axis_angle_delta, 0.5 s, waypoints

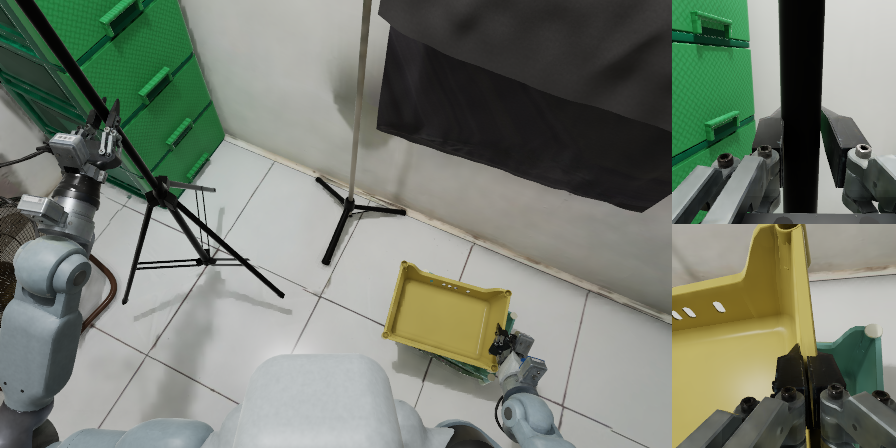R 319 -480 275, 81 -14 -57, -28 -94 -17, 3. L 569 369 875, 97 -16 17, -16 -99 0, 22. Camera 17 -8 1475, 46 -2 -89, -2 -100 2

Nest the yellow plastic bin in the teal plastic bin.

right position: -2.2 -2.8 0.3; rotation: -0.01 -0.03 -1.00 7.7; gripper: 0.0
left position: 0.0 0.0 0.0; rotation: -0.62 -0.78 -0.04 0.1; gripper: 0.0
